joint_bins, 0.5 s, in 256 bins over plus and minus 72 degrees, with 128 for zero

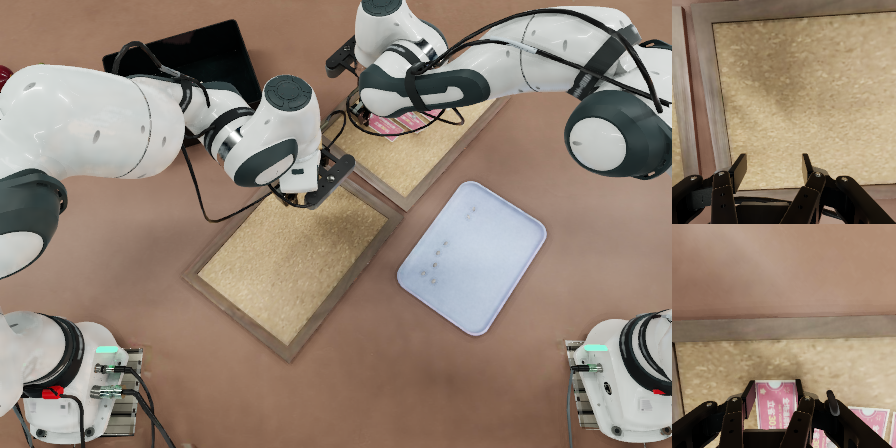R joints 28 52 16 -81 -17 131 2, 550 -60 15, 0 0 -100, 74 -67 0, 49. L joints -59 22 7 -127 -3 148 81, 339 92 65, 0 0 -100, -75 66 0, 65. Camera -91 12 1038, 34 1 -94, 0 -100 -1

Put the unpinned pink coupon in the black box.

128 128 128 128 128 128 128 24 128 128 128 128 128 128 128 186
